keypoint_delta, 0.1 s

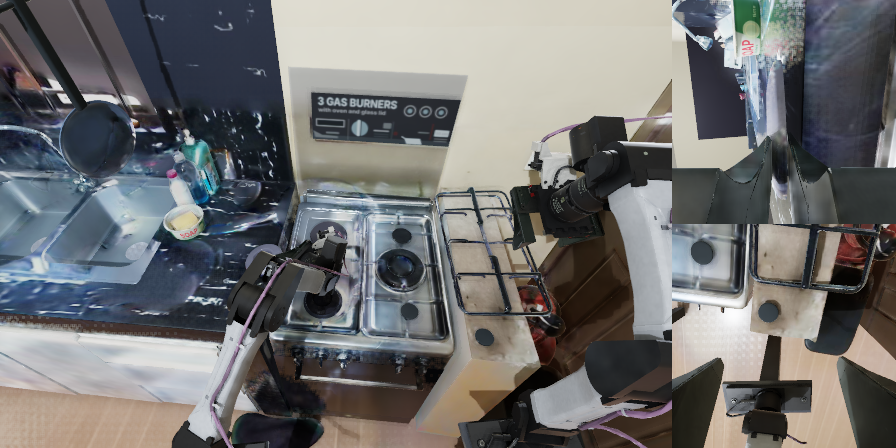R 373 515 418, -3 90 43, 100 1 6, 87. L -196 801 602, -76 17 63, 21 98 -2, 10. Camera 821, -2 74 68, 100 3 0

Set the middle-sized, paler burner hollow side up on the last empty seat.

R500500500500500500500500500 L501475503502488507504508504
